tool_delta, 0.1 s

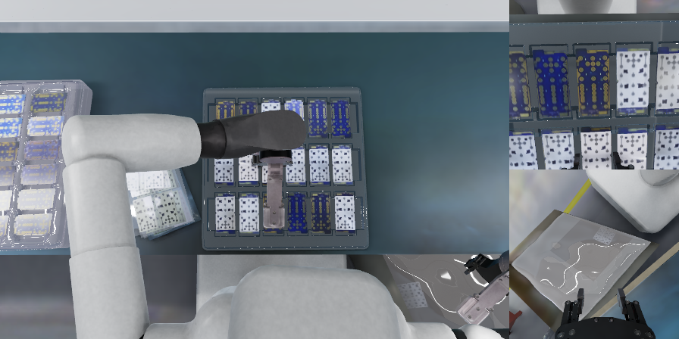R 478 1062 -45, -2 97 -22, -67 15 73, 49. L 38 1109 214, 0 100 0, -100 0 -1, 49. Camera 1137, 0 98 18, 100 0 0

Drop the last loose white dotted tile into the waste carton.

R502536493499497488498 L500500500500500500508
